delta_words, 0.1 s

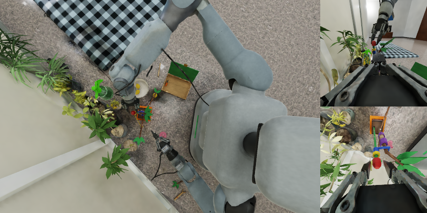R -162 847 18, -1 87 -50, 100 1 0, 39. L -56 848 -91, -66 0 75, 75 0 66, 0. Camera 1251, -1 100 6, 100 1 0

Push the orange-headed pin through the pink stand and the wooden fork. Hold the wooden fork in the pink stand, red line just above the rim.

R up 9 away 4 tipaway 0 open 1 L right 4 down 7 near 11 ccw 2 tipright 1 open 40
